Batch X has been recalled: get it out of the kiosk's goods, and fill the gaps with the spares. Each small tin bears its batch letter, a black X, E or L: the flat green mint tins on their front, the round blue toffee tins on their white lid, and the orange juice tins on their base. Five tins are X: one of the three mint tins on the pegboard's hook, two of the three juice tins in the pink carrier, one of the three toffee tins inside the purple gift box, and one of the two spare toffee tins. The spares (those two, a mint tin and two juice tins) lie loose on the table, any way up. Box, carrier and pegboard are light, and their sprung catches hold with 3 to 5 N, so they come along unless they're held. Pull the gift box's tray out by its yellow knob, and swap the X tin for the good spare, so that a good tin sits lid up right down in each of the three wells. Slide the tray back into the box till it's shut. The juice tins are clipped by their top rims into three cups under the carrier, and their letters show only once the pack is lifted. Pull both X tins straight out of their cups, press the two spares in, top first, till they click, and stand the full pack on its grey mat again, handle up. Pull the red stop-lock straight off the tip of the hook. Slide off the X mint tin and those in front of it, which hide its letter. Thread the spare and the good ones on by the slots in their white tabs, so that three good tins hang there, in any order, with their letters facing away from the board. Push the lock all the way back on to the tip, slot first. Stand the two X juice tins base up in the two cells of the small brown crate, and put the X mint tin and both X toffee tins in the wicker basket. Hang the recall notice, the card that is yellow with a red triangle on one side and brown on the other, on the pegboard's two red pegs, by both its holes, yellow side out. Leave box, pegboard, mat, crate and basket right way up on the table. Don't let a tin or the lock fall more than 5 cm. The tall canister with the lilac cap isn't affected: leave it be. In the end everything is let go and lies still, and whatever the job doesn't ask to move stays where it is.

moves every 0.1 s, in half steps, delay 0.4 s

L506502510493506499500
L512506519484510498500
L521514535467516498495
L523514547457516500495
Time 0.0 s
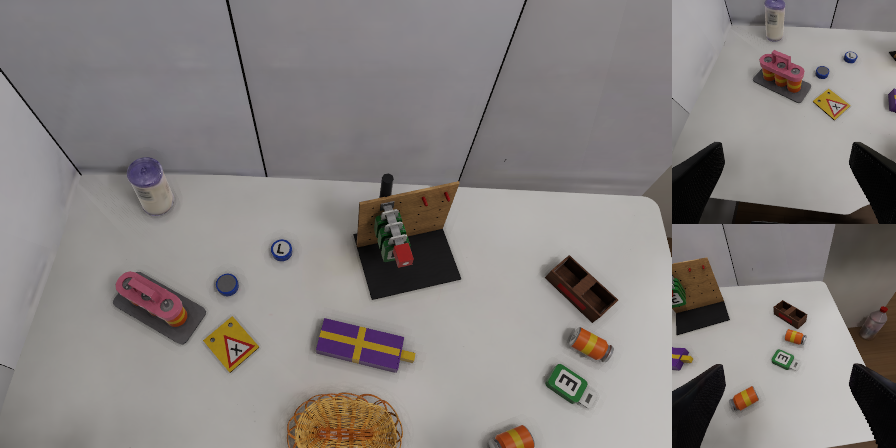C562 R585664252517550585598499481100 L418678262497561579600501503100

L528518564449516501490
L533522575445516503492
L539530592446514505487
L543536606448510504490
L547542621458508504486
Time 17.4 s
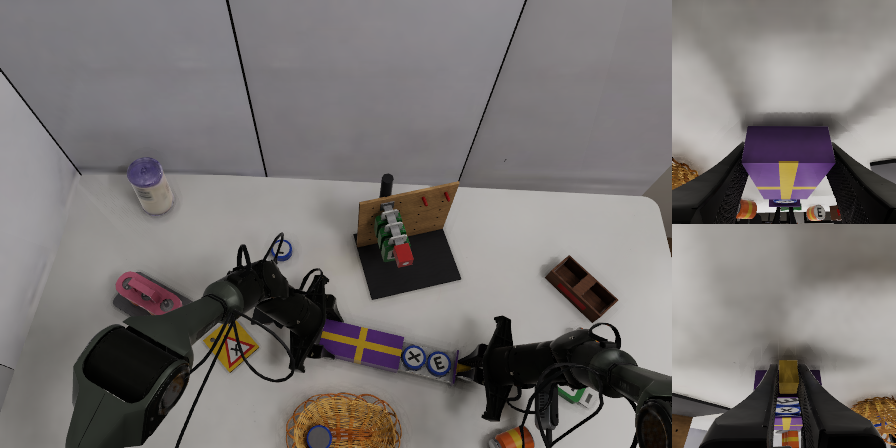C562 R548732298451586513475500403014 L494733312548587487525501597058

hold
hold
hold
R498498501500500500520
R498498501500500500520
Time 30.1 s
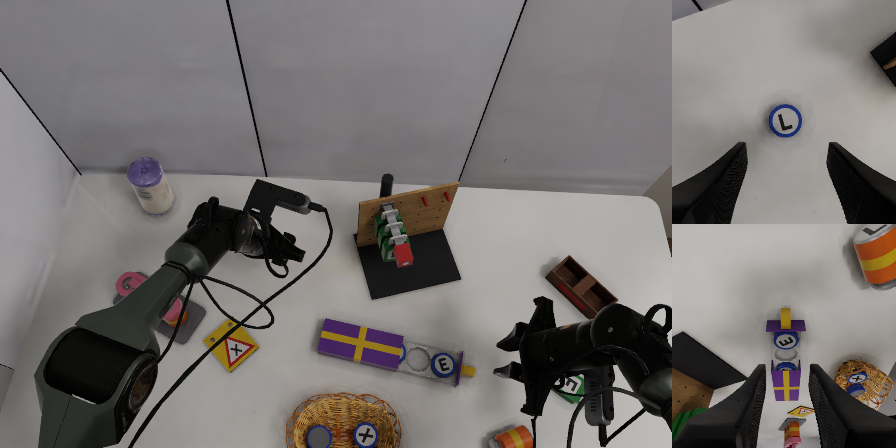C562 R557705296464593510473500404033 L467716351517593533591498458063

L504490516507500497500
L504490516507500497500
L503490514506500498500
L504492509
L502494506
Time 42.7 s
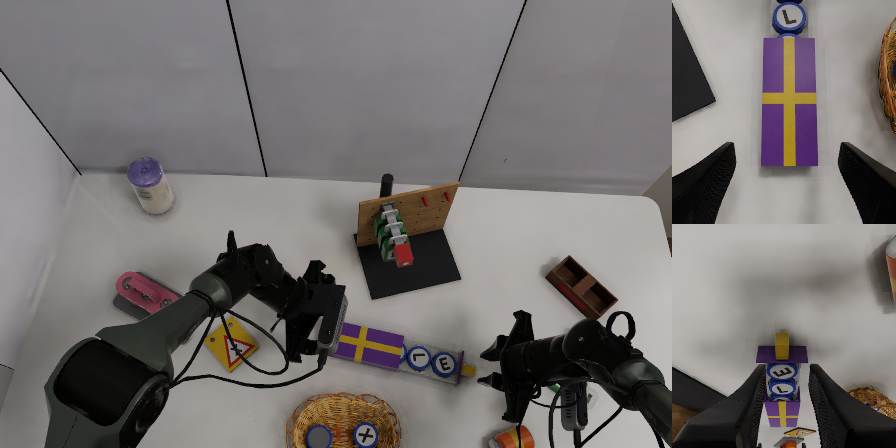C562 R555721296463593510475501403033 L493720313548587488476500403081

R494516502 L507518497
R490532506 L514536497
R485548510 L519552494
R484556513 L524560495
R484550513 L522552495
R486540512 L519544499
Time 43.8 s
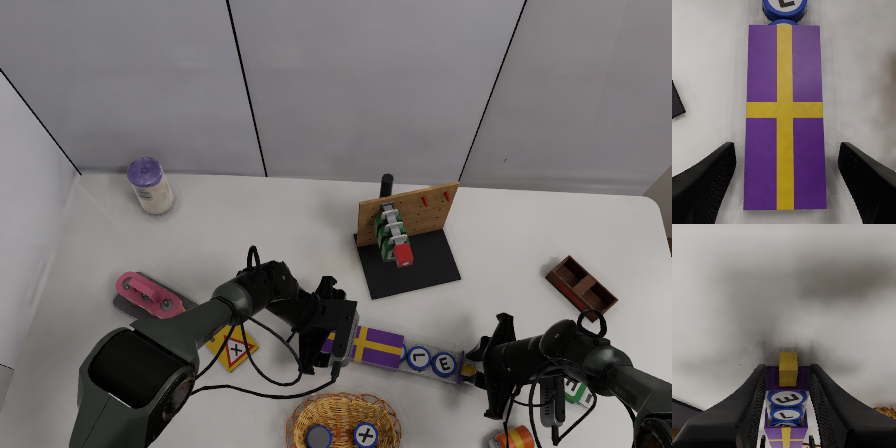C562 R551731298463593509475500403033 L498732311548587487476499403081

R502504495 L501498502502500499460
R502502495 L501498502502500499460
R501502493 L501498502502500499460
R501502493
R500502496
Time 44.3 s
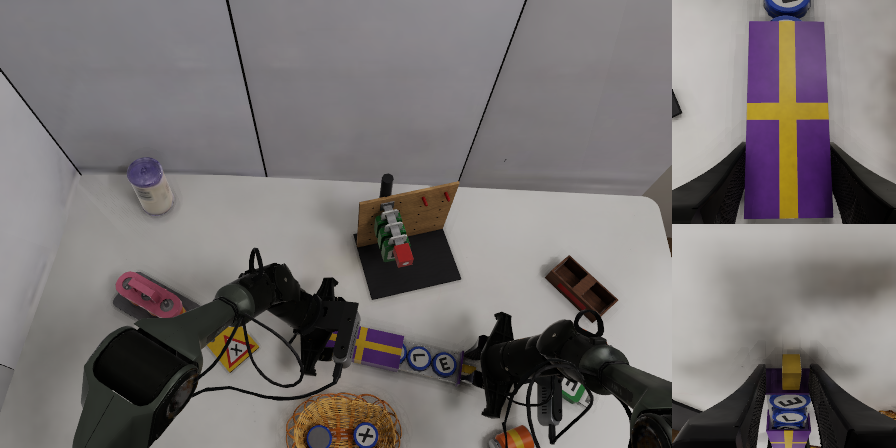C562 R550732299463592511475501403033 L498733311548587487476499403058

hold
hold
R497498503498498496487
R492498507497496493487
R480498515500498494494
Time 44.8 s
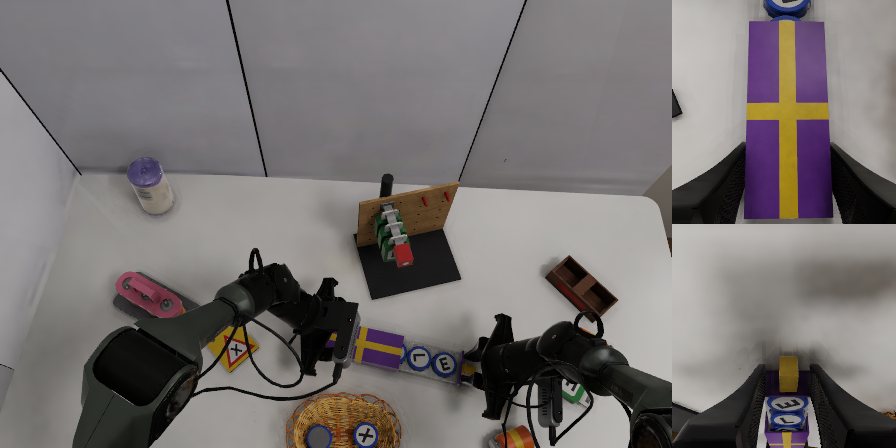C562 R550732298463593510475501403033 L498733311548587488476499403058

R470496521
R448496526
R430496529
R413496531
R407494531
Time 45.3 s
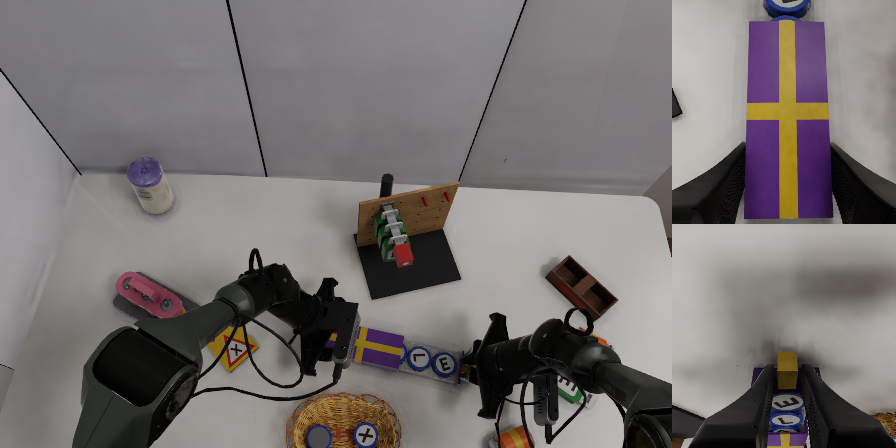C562 R548732298465593509476500403021 L498733311548587488476500403058

R423494527
R439494525
R454496519
R460496514
R464496512
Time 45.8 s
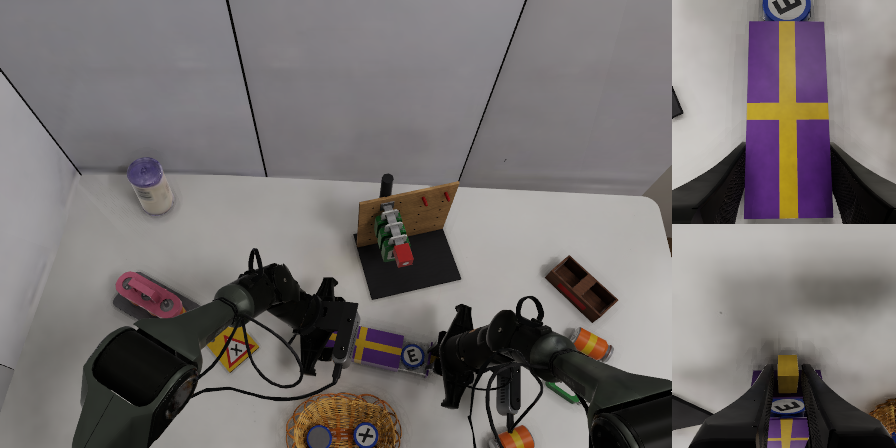C562 R534732302466594508477500403021 L498733311548587488476500403058

R466498512
R475498512
R485496510
R491496510
R491496510
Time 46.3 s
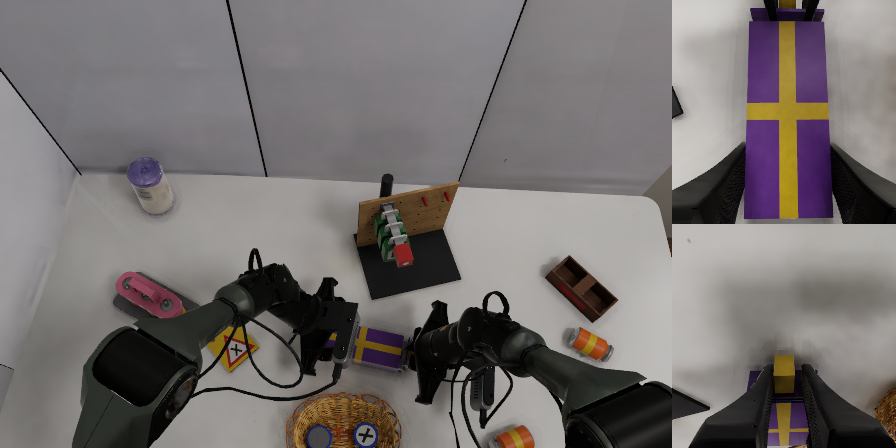C562 R525732304467594508476500403021 L498733311548587488476500403058

R491496510
R491494510
R492494507
R492494507
R494494507
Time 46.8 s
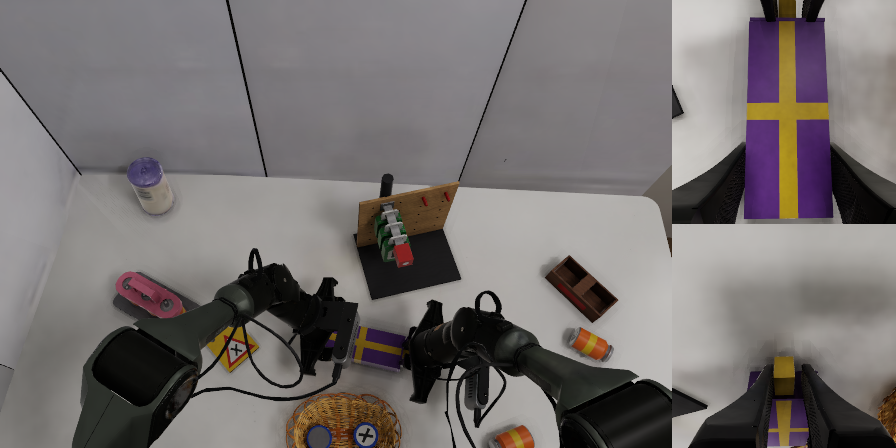C562 R524733304467594508477500403021 L498733311548587488476500403058

R495494504
R495496504
R496496502
R496496502
R496496502
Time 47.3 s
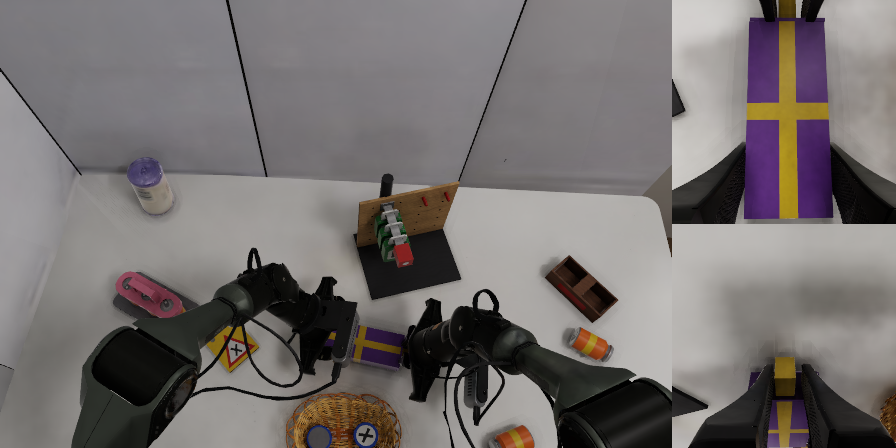C562 R524733305468594508477501403021 L498733311549587488476500403058

R496496502
R496496502
R496496502
R496496502
R498496501
R498498501
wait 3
R512496497
R526494496
R526494496
R524500495
R520508492
R520510490
R520510490 L497500499498500501524
R520510490495502498500 L497500499498500501524
R518508491 L498500501498500501521
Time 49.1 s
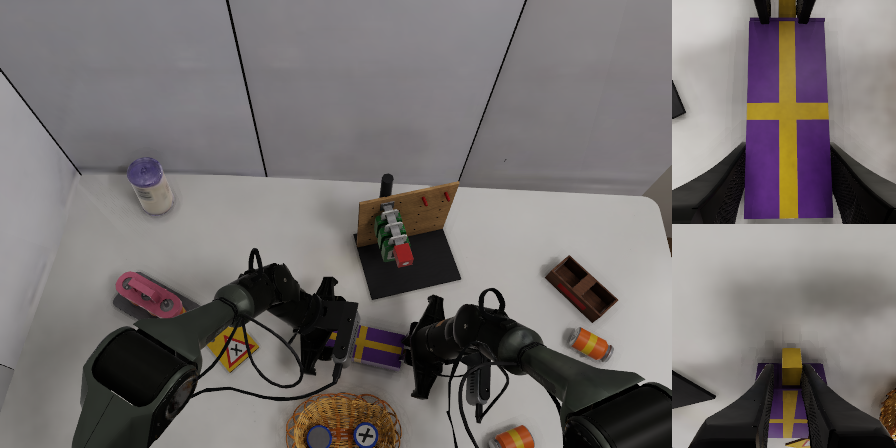C562 R524731306466594510477502403021 L498733311548587489476501403058

R515510490 L490502506
R513510490 L487504510
R510508492 L487504510
R507506495 L490504506
R505504496 L493504505
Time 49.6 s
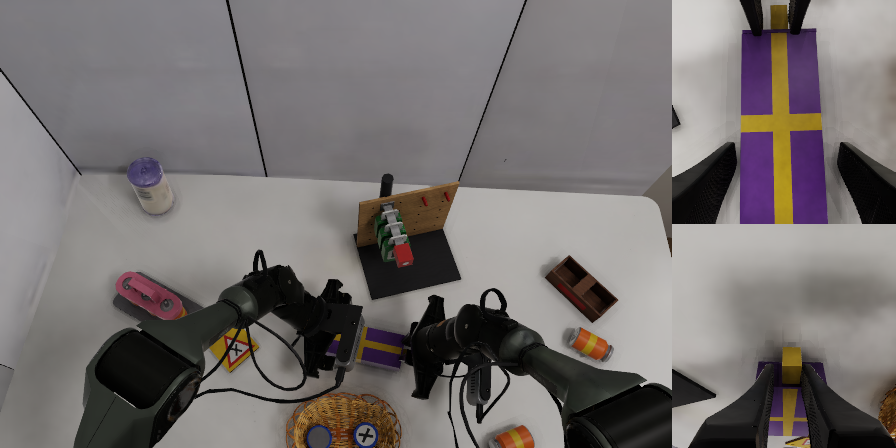C562 R524731306466593510477502403021 L500732310549587487474500403080

R503504497 L496504502
R501502497 L497504499
hold
L486474503500498500500
L474448511
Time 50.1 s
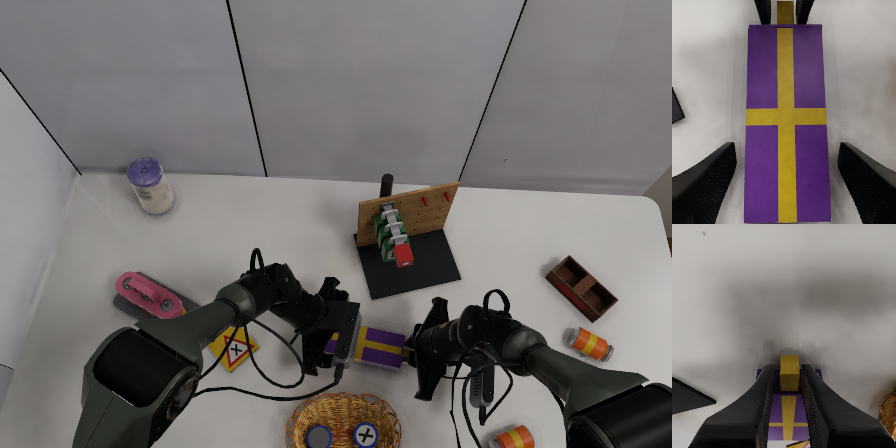C562 R526731305466594510476501403021 L499732311549587488476500403081

L468424513
L472414511504498498500
L460422514502482504500
L448434515501464508500
L412442512494450513500
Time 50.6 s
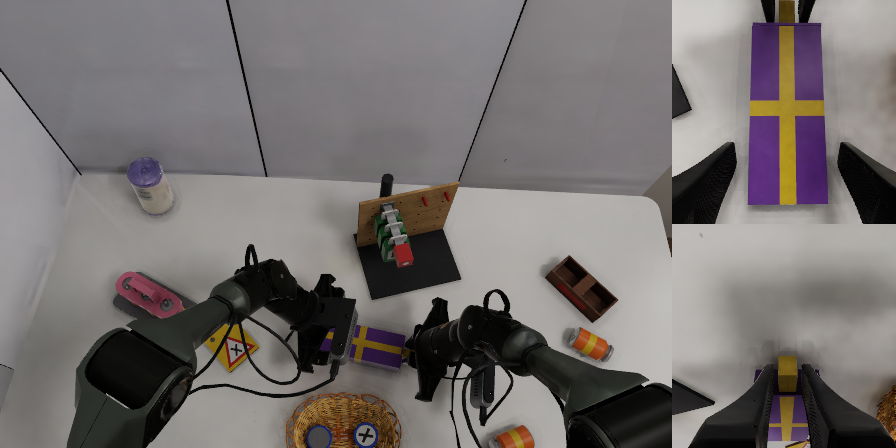C562 R526731305466594509476501403021 L496729312548587488477499403081

L382448511491442515500
L361448520492440516496
L354448523493440516500
L349450522493442516500
L347450521493444514500
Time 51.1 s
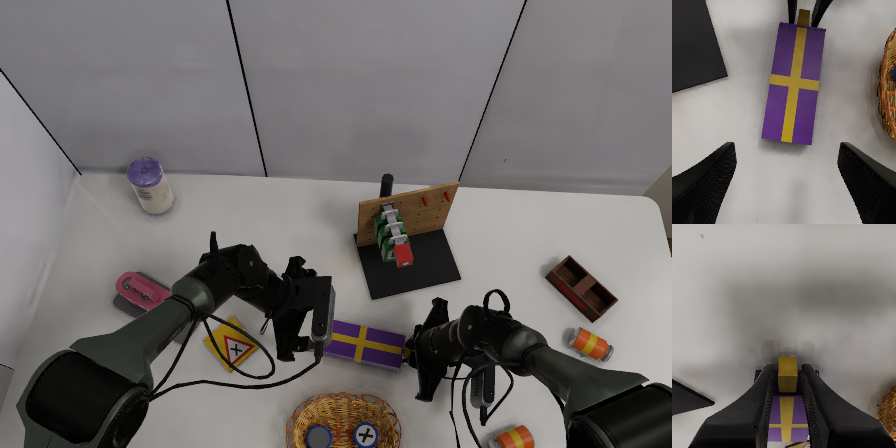C562 R526731305467594509477501403021 L485714314546589495495497400081

L344454520493444514500
L346454519492444516500
L346456524493442516500
L345456528494440517500
L353466527496438517500
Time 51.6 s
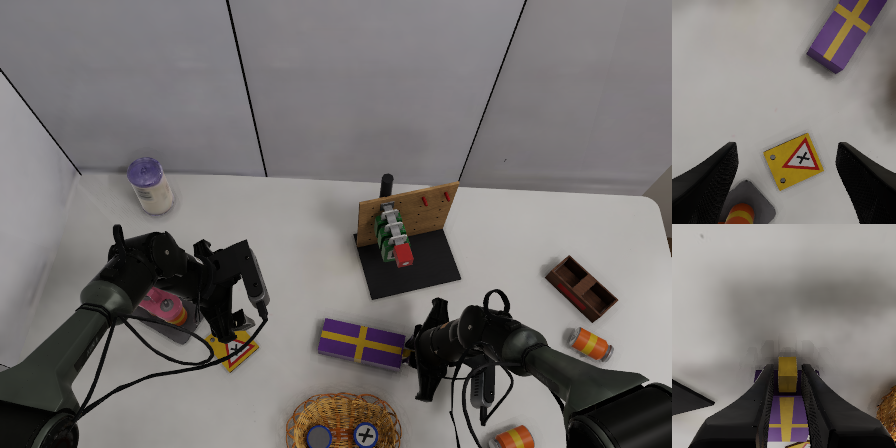C562 R526731305467594509477501403021 L455704320535593508537494407078

L363476525494436517500
L405496521495446515500
L442514517496454512500
L477532512499474507500
L494540511502488504500
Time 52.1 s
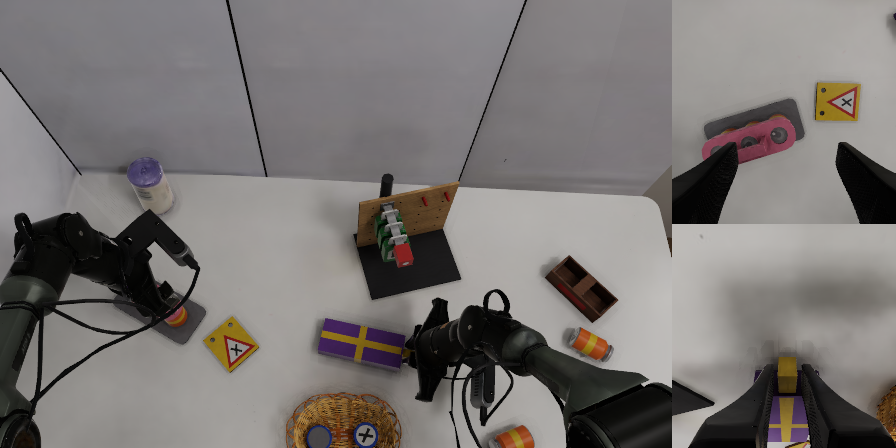C562 R526731305467594509477501403021 L423697325519597514572496431078

L500530511
L503520507
L505508507
L505504507
L504504505
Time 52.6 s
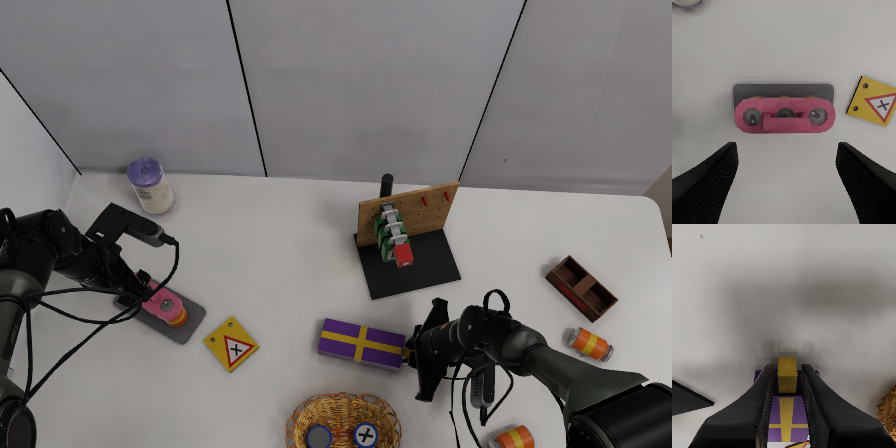C562 R526731305467594509477501403021 L413700327509599513587498451078

L504504505
L504504505
L503502503
hold
hold
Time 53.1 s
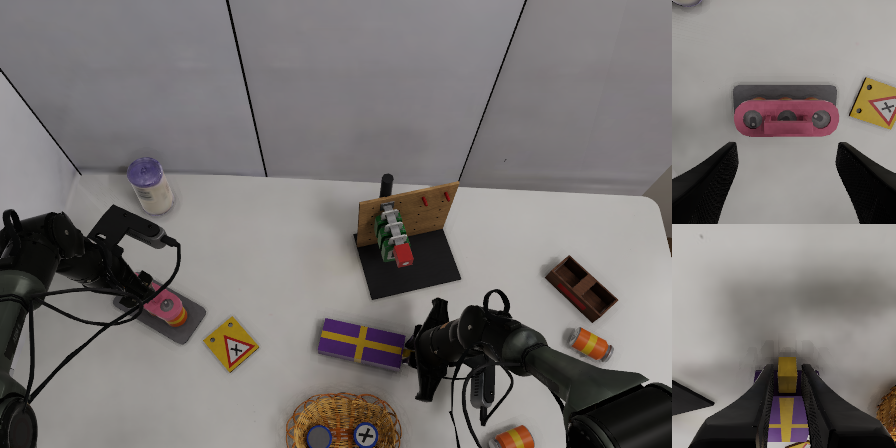C562 R526731305467594509477501403021 L413701327509599514587499451078

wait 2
L502518504
L505538507
L507556508
L508564510499500498500
L508556510
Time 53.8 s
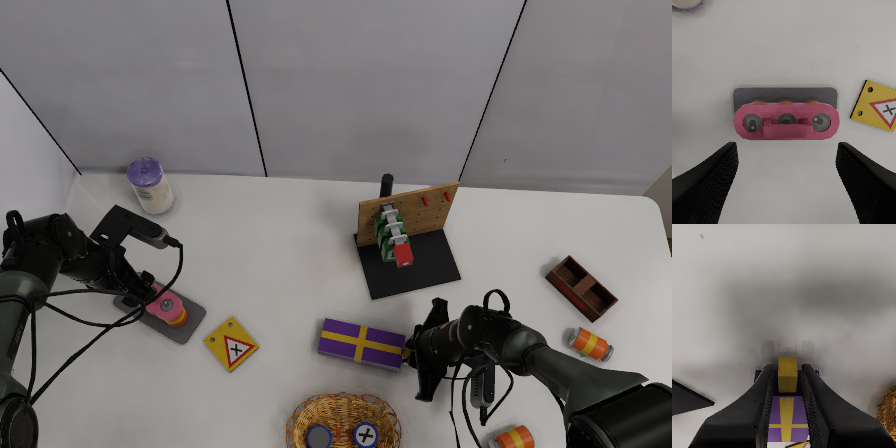C562 R526731305467594509477501403021 L413702328509598515587500451078

L506548509
L505528507
L502512504502500499500
L502502504502500499460
L503500501502500499460
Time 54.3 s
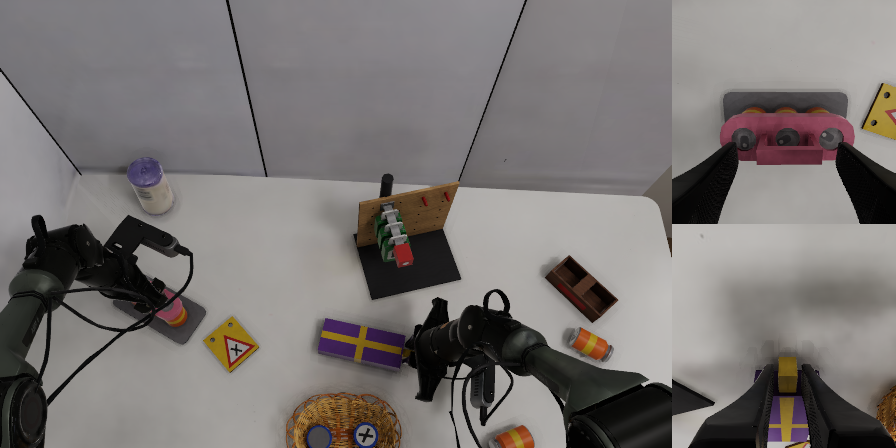C562 R526731305467594509477501403021 L414713329508599514587500451078

L503500501500500500460
L503500501500500500460
L502500499500500500460
L503498501500500500460
hold
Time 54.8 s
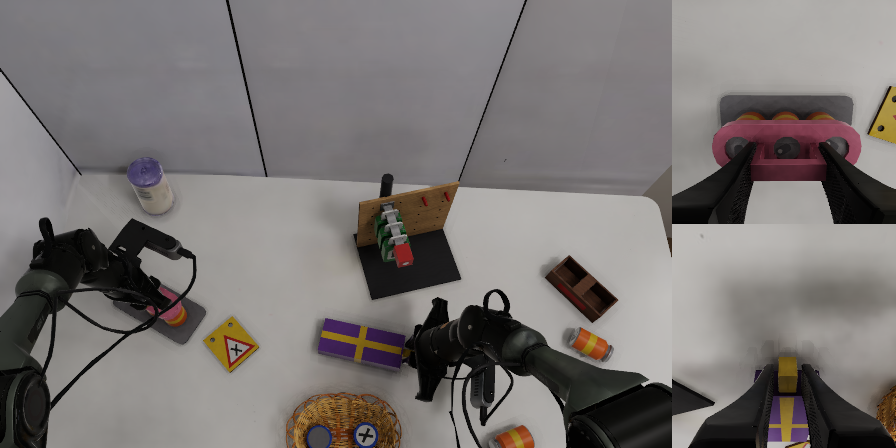C562 R526731305467594509477501403021 L414715329508599515587500451048

hold
hold
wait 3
R504478500 L500470500
R508456503 L500442500502498499490
R513434501502500499500 L501424502505502502490
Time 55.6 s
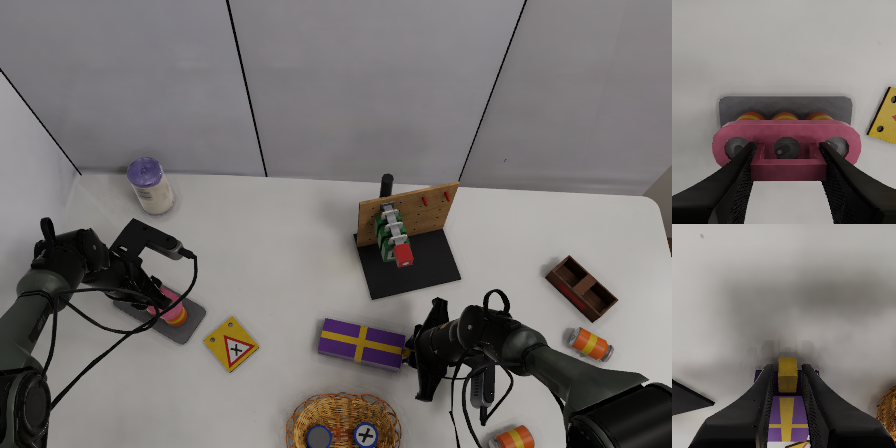C562 R526731305467594509477501403021 L414715329508599515587500451048

R514422498 L499416503509506505490
R522424480514496503500 L502432506519522516490
R526432463521492504500 L505448507528536525490
R537420453535480507515 L516458508534548531490
R542406455546472512515 L523462510538556534490
R543394478555468514520 L531462513540560534490
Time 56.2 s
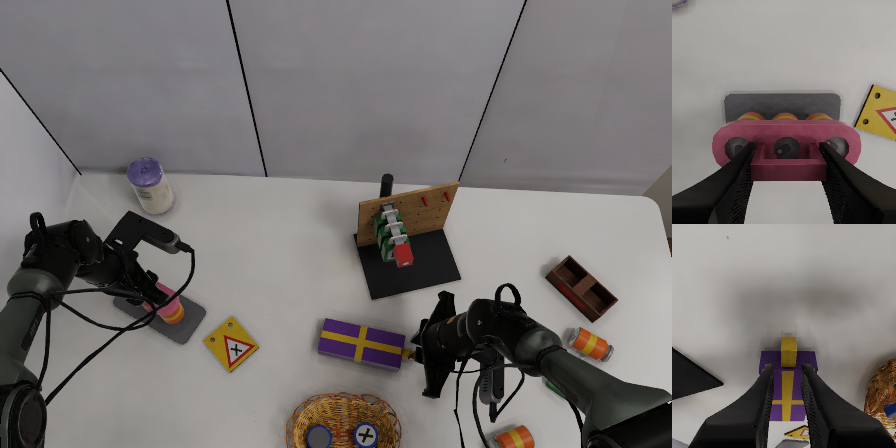C562 R528722305467594509477502403021 L415707329507599515586501449048

R538392498558466515513 L536462514540562534490
R534394514558466515519 L543462515539562532490
R531394522558464515513 L547462515539564532490
R528392532559462517512 L554462515540564529490
R527388539561460516506 L558462515539566527490
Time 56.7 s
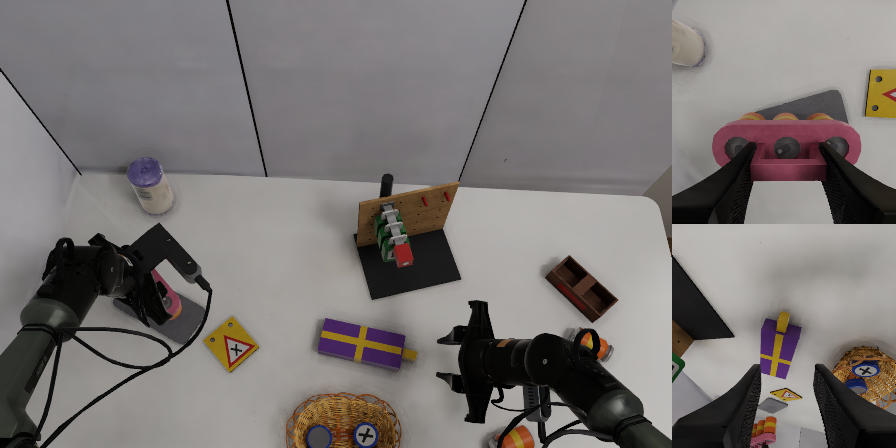C562 R536704298458586527492526404044 L420702328497595532563527427048

R524380559565460517500 L562460516541566527490
R523374573567462516500 L567458516540566525490
R513392581558468515500 L572456514544566523490
R508412583546472514500 L577452514543566521490
R498438570532480511500 L583450512545566521490
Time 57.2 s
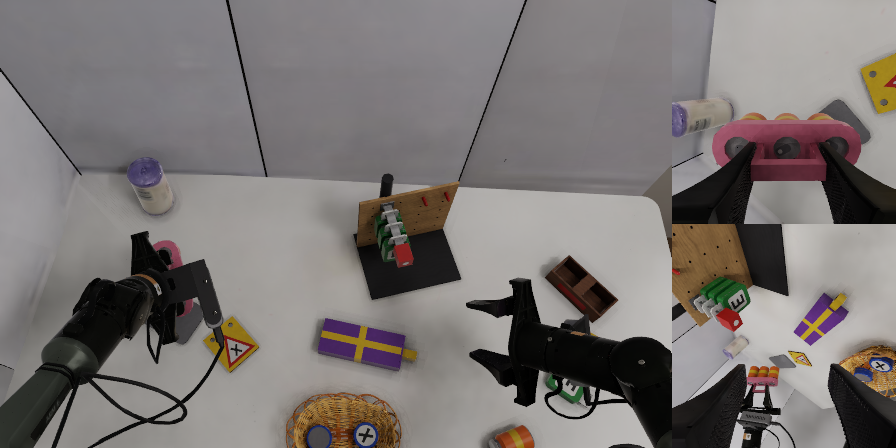C562 R544684304440566544509561421065 L431699328499585552520551416048

R494456554523486508500 L585448513545568521490
R493474531514492507500 L591448511546568518490
R493484516509496505500 L594450509545568516490
R494490507506498504500 L598448508546568514490
R495490504 L601448504546568512490
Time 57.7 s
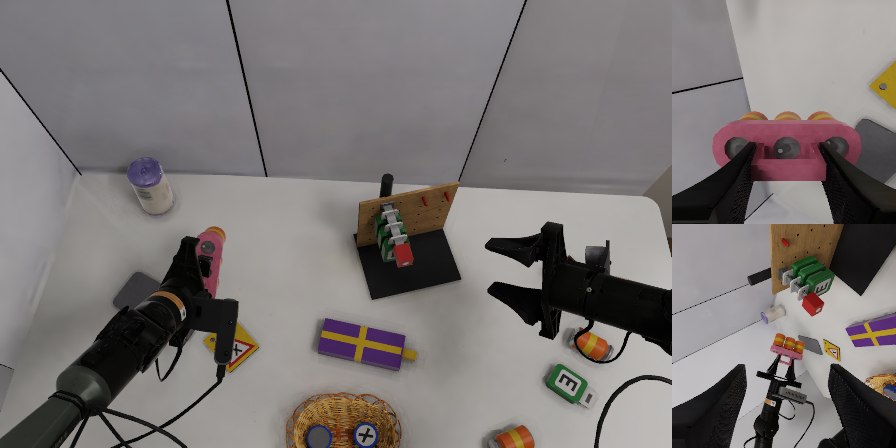C562 R547666320426545549517584448065 L445695329513573567475568431048

R497490503 L607452502546568512490
R496490502 L608454499545568510490
R496492502 L612450500548568506490
R498494501 L613442502549568504490
L617438502552568500490
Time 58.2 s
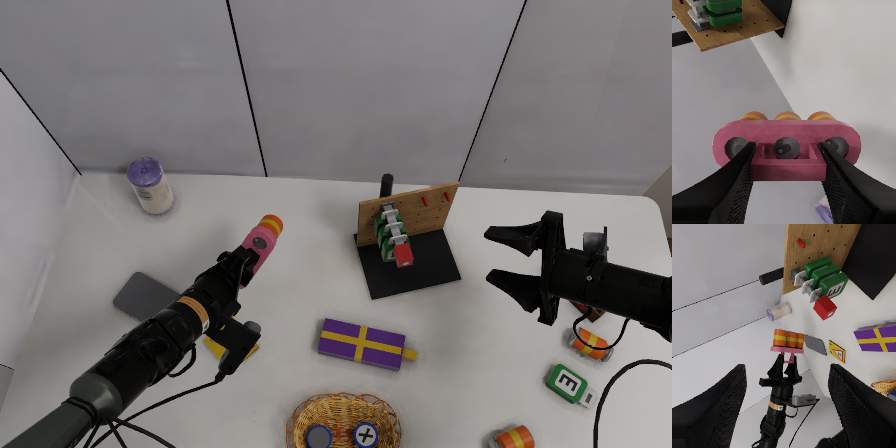C562 R546665322424543549517586451065 L461689330535559573446576464048

L617436500551568499490
L618438498552566496490
L616436494552566494490
L614436493553564492490
L611436492554564489490
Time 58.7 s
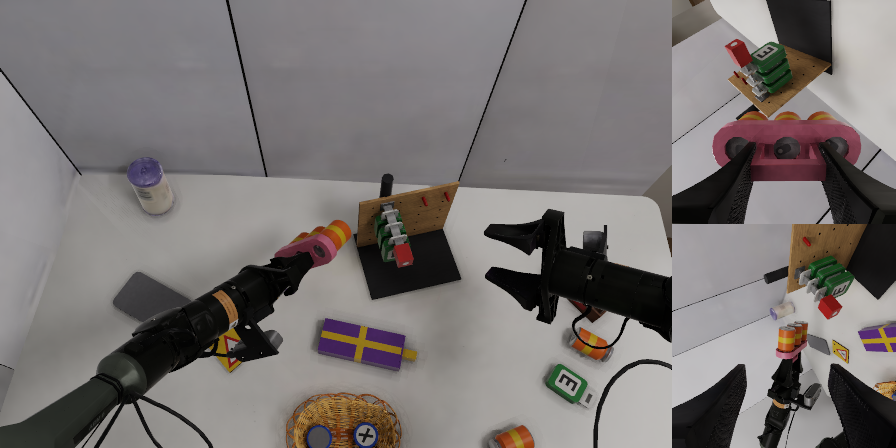C562 R546664323423541549516587453065 L484685329565544562434574517048

L598438491549556487490
L584442490544550486490
L561448490536536488490
L546452492530528488490
L526460494520518490490
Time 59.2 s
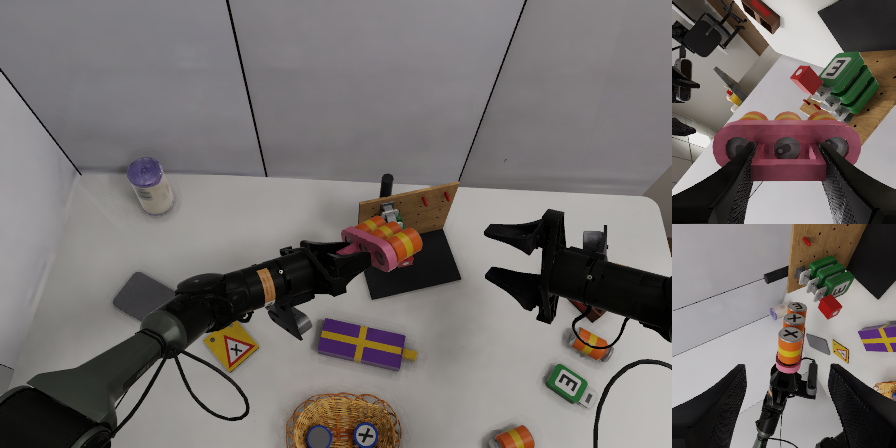C562 R546664323423541549516587453065 L506679329588528539453562563048

L514464497514510492490
L506466498510506492490
L504466498508504493490
L503466501508504493490
L503466501508504493490
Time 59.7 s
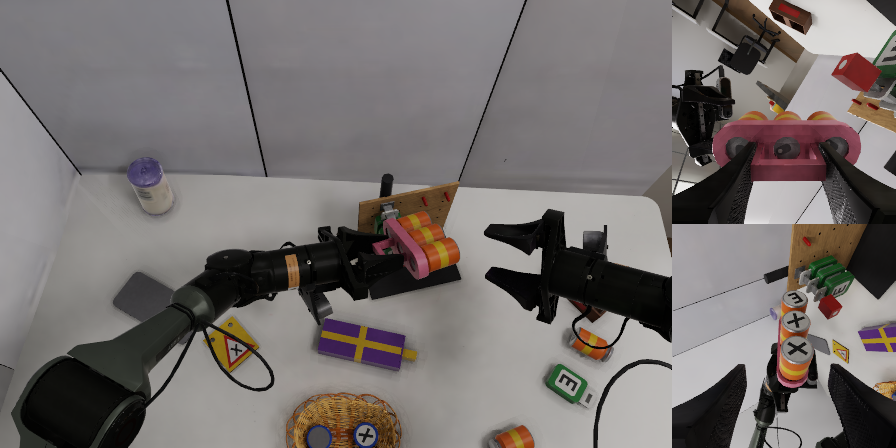C562 R546664323423541549516587453065 L517676328595520523470551580048

L502470499506502493490
L500480500504500494490
L496488502
L497490503
L496492502
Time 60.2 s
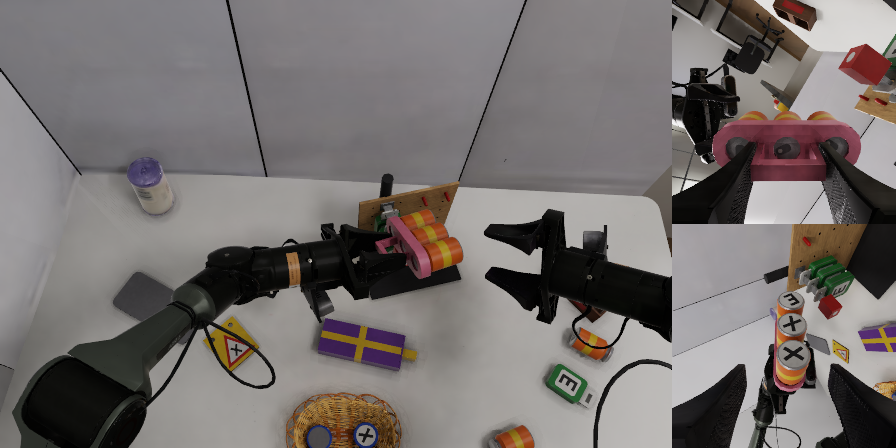C562 R546664323423541549516587453065 L518674328596518522472550582048

L496496502
hold
L498504501
L498506501
L500506500
